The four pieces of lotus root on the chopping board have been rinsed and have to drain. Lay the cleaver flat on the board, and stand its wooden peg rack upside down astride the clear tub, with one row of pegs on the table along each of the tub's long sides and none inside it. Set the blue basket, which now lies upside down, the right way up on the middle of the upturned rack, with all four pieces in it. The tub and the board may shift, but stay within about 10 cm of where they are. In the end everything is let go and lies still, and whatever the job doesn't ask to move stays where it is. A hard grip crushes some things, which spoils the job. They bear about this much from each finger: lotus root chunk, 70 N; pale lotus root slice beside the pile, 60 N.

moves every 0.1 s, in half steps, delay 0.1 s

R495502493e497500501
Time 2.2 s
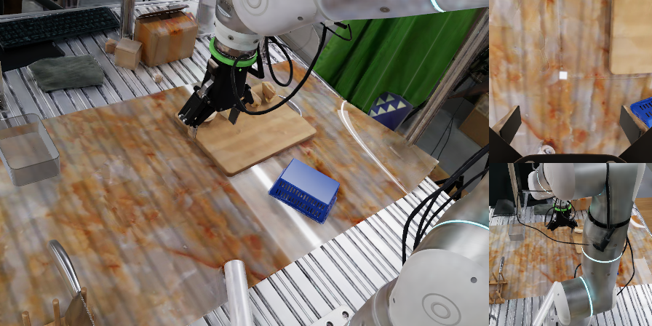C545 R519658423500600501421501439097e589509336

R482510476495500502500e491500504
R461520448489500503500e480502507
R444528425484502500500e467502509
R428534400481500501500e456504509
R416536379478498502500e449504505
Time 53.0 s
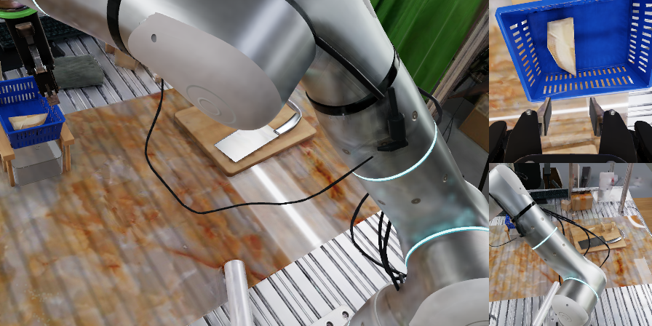C545 R442657432519598509541501409042e513548338

R626494606498546503500
R625496605497546505507
R626498603499546506507
R628500602500546504515
R629502598500548504508
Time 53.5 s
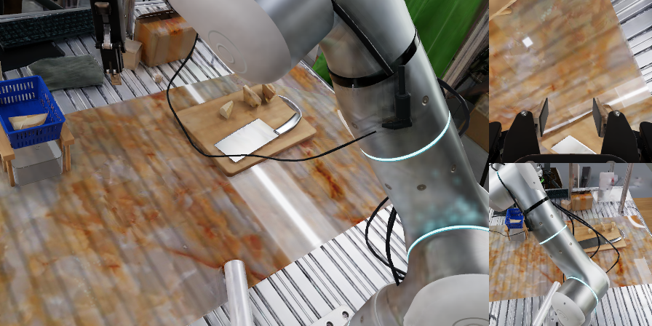C545 R470656456517599501503501400049e519545350

R628508595502548505514
R632510595502546505506
R632516591502546505509e535500564
R634518592502546505500
R635526583499544506500
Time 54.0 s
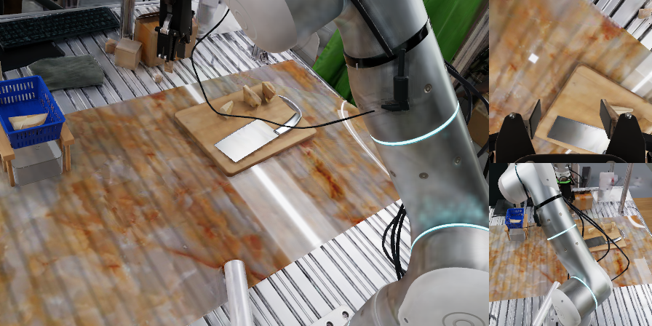C545 R498658478511599497464501407065e525545363

R633528582502546505500
R636532584503546504500
R637534579503544504500
R638536580503544502500
R639538579503546502500
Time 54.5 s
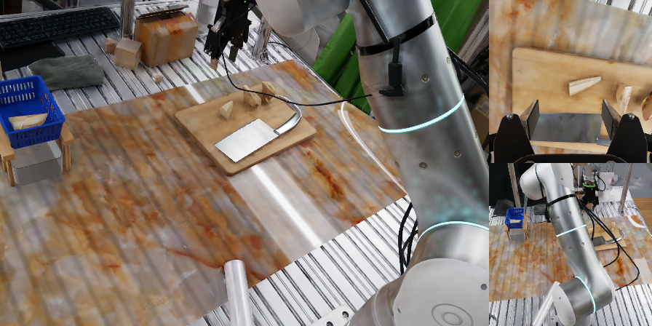C545 R528665496505600495432500427067e533548378

R636540577503544502500
R638542573503544502500
R627540567504540500500
R615538560504534500500
R579528542503522502500
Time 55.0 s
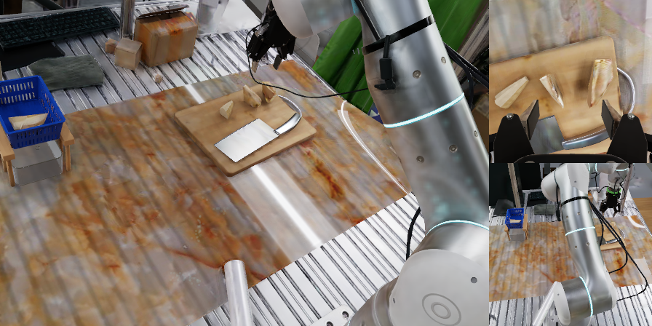C545 R557673513501600498410500457067e542556392

R553520528502514501500
R523510516500508500500
R505504507
R497502501
R497504501
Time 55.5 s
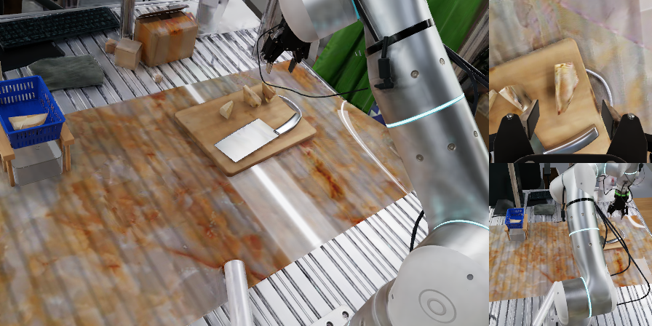C545 R567676518501600499406501466067e546560397

R498504499
R498504499
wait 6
R500512500
R500524500
R501550498
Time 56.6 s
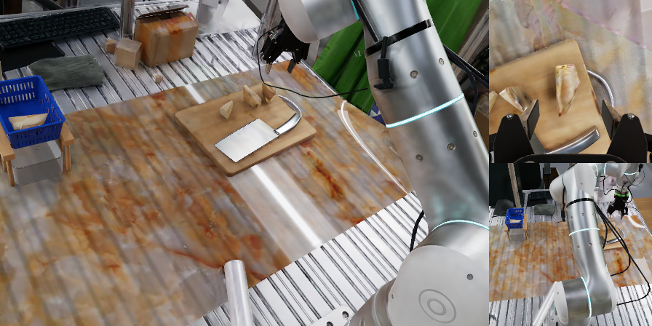C545 R566677518500600499406500466067e545561397

R503572495500502500500
R505586491
R505588487498504499500
R503568490
R502548492
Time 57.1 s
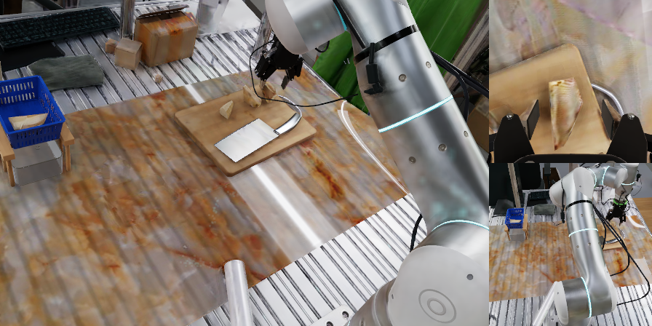C545 R567693518500600500406500467067e543566399

R501522498498500499460
R502508501498500499460
R501500503500500500460
R501498503500500500460
R502498501500500500466
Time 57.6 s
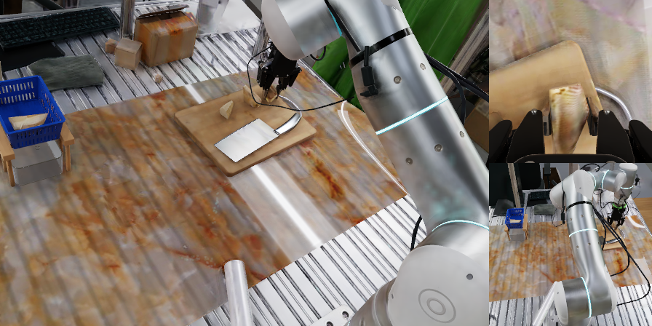C545 R567697518500600499405500467035e543569401

R502498501500500500466
R502498501500500500466
R500484500
R500470500
R487436499503502499490
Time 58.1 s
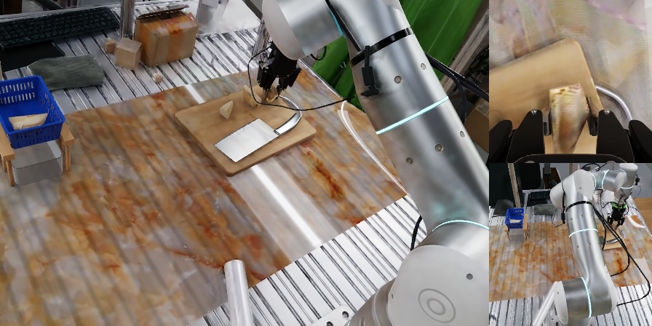C545 R567697517500600498405500467035e543568400

R474410497503506499490
R432414482502514501490
R401430472502520501490
R373446456502520501490
R361452449500522500490
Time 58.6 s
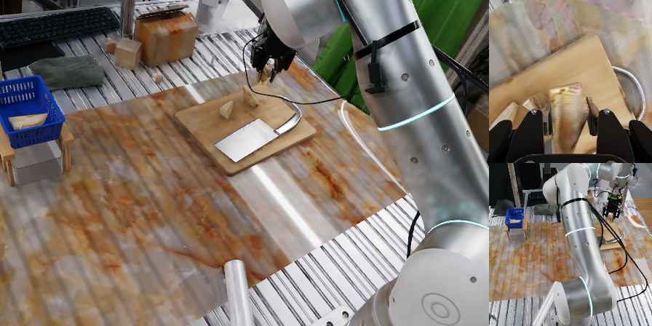C545 R555681513500600499402500481035e539560393

R359450445500524500490
R362450447502524501490
R364452444502524501490
R367454439500524500490
R368458437500524500490
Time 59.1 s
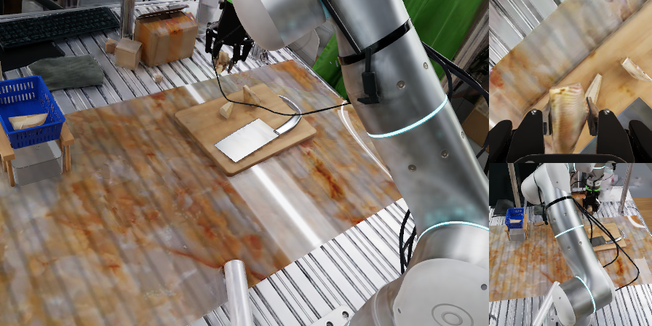C545 R523671500500600499400500508035e528554378

R365458438502524501490
R364460435502524501490
R365462431500524500490
R367466427500524500490
R367468427502524501490
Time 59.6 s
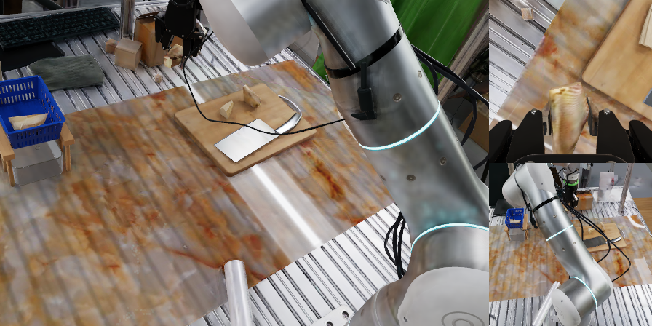C545 R493663484500600498406501534035e520552364

R366472420502524501490
R368474416502524501490
R370478413502524501490e482496451
R371480411500524500490e482500455
R370486404500522500490
